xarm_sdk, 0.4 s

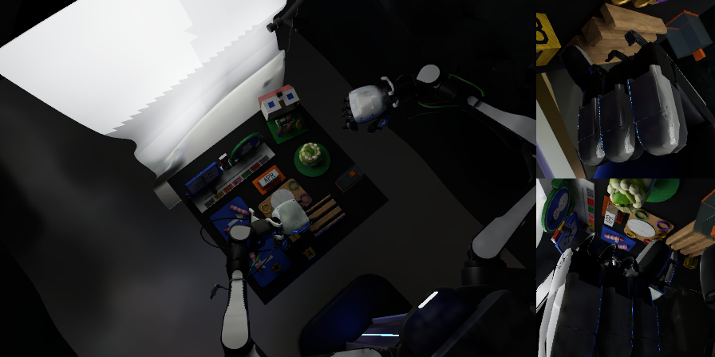R 407 -290 161, -43 44 -79, -71 -70 0, 24, tips 40 96 67, 43 46 72, 23 74 5, 38 72 -9, 49 71 -26. L 329 45 32, -64 3 -77, -5 -100 0, 43, tips 33 -107 76, 34 -37 78, 17 -76 7, 31 -76 -4, 42 -79 -24. Camera 215 248 1392, 21 -19 -96, -68 -74 0
right.set_servo_cartesian([406.8, -290.0, 161.1, 179.9, 38.1, -45.4])
right.set_gripper_position(220)
right.move_thumb(40.5, 96.3, 66.9)
right.move_index(43.1, 46.1, 72.3)
right.move_middle(23.1, 74.3, 4.5)
right.move_ring(38.1, 71.8, -9.5)
right.move_little(49.4, 70.5, -26.0)
left.set_servo_cartesian([328.7, 45.0, 31.6, 180.0, 39.9, -3.0])
left.set_gripper_position(393)
left.move_thumb(32.9, -106.8, 75.7)
left.move_index(33.8, -36.9, 77.9)
left.move_middle(17.2, -76.4, 7.4)
left.move_ring(31.0, -75.6, -3.7)
left.move_little(42.2, -79.5, -24.2)

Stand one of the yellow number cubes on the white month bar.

right.set_servo_cartesian([406.7, -289.8, 161.1, 179.9, 38.1, -45.3])
right.set_gripper_position(256)
right.move_thumb(40.5, 96.2, 66.9)
right.move_index(43.1, 46.7, 72.2)
left.set_servo_cartesian([328.3, 45.2, 16.7, 180.0, 39.6, -3.1])
left.set_gripper_position(369)
left.move_thumb(32.8, -107.3, 75.8)
left.move_index(33.8, -36.5, 78.0)
